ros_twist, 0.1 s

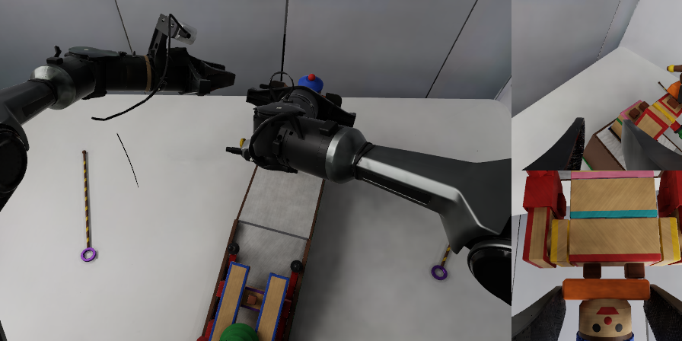R 428 -75 227, 82 -26 -51, 31 95 2, 59. L 495 71 221, 40 -84 -36, -77 -52 36, 26. Camera -35 5 665, 58 1 -81, 1 -100 0

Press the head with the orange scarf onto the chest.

right_twist: {linear: {x: -0.004, y: 0.055, z: -0.016}, angular: {x: 0.06, y: 0.10, z: 0.24}}
right_gripper: {position: 0.045}
left_twist: {linear: {x: 0.000, y: 0.000, z: 0.000}, angular: {x: 0.00, y: 0.00, z: 0.00}}
left_gripper: {position: 0.026}
